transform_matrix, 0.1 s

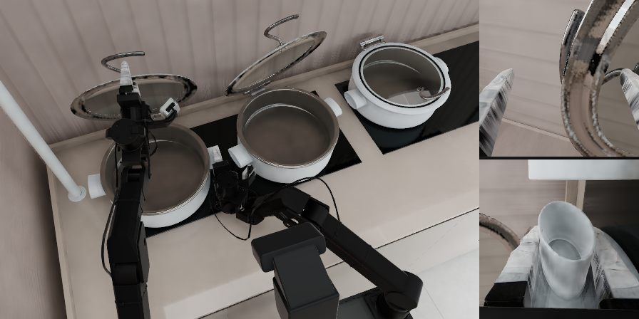R 544 5 78, 99 -6 -14, -14 0 -99, 42. L 592 182 443, 94 -17 30, 29 -6 -95, 93. Camera -111 148 1120, 51 -17 -84, -32 -95 0
right matrix: -0.063 -0.140 0.988 0.544 -0.998 -0.002 -0.064 0.005 0.011 -0.990 -0.140 0.078; gripper: 0.042
left matrix: -0.180 0.294 0.939 0.592 -0.984 -0.059 -0.170 0.182 0.005 -0.954 0.300 0.443; gripper: 0.093

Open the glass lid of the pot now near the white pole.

right matrix: -0.073 -0.138 0.988 0.541 -0.997 0.007 -0.072 0.009 0.004 -0.990 -0.138 0.078; gripper: 0.000
left matrix: -0.178 0.296 0.938 0.588 -0.984 -0.052 -0.170 0.186 -0.001 -0.954 0.301 0.433; gripper: 0.101
